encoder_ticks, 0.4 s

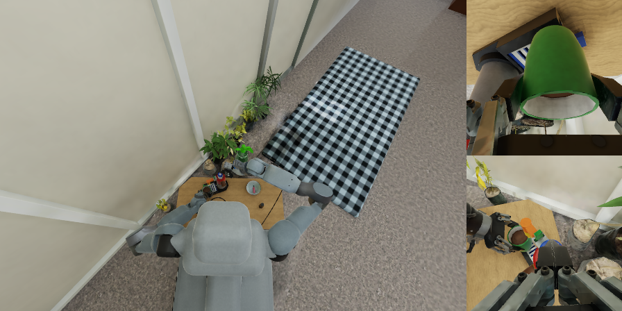R joints 2 44 -54 107 52 -35 -24, 424 53 372, 12 69 -71, 99 -17 0, 0. L joints 65 -47 15 -114 108 -30 55, 355 163 149, 50 -4 -87, 8 100 0, 66. Camera -4 -20 1557, 42 -1 -91, 2 -100 2
2074,2547,1436,3270,2640,1647,1778,0,2793,1511,2223,754,3281,1705,2677,66

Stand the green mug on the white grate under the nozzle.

2074,2547,1436,3270,2640,1647,1778,0,2746,1500,2256,780,3261,1711,2686,25
